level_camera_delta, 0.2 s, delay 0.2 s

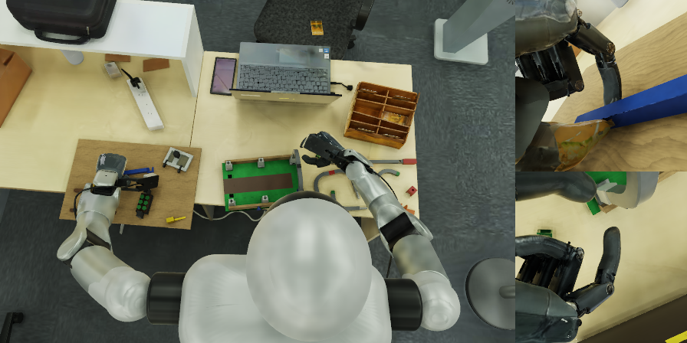R 147 1213 489, -79 61 -6, -10 -4 99, 26, tips 27 110 126, 18 142 135, 2 107 74, -19 110 78, -39 109 74. L -464 1309 447, -27 96 -3, 16 1 -99, 12, tips 56 -117 110, 55 -137 127, 28 -105 67, 7 -114 72, -12 -119 68. Camera 1323, 0 94 33, 100 0 0

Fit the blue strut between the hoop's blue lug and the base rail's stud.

R504489495502497500505t500501500 L504489500500501499488t500500500
